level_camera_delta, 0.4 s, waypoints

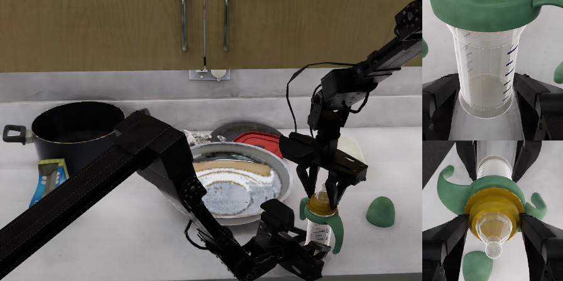R 212 538 720, 1 100 -1, -68 2 73, 43. L 213 646 718, 77 24 58, 60 -1 -80, 46. Camera 670, 0 49 87, 100 0 0

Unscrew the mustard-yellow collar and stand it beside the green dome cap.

R501499500500400501457 L501500499501501501454
